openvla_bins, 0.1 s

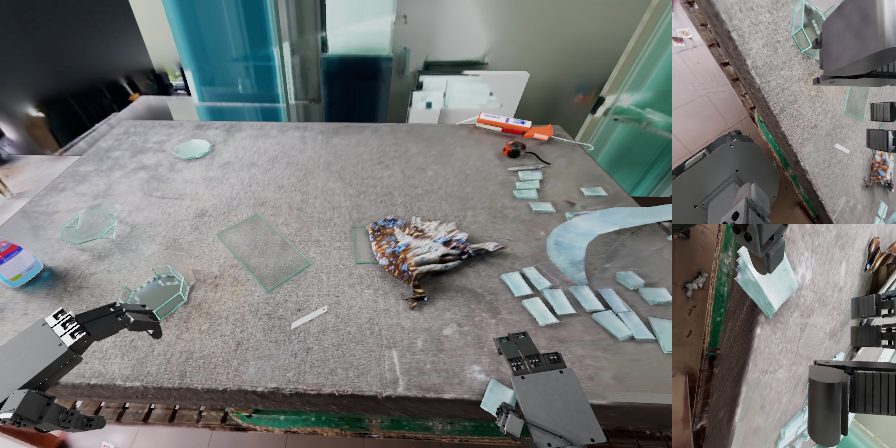R 352 312 634, 10 36 93, -37 88 -30, 84, tips -59 -46 148, -84 -141 146, -60 -161 143, -6 -90 64. L -368 250 528, 36 72 59, 15 -67 72, 123, tips -61 49 146, -92 187 127, -70 213 122, -11 105 32. Base. Camera 738, -1 -72 -69

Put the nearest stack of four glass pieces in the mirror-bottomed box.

126 130 126 130 129 126 176 128 128 128 128 128 128 128 128 128 128 128 128 128 128 128 128 128 128 245 128 128 128 128 128 128 128 128 128 128 128 128 128 128 128
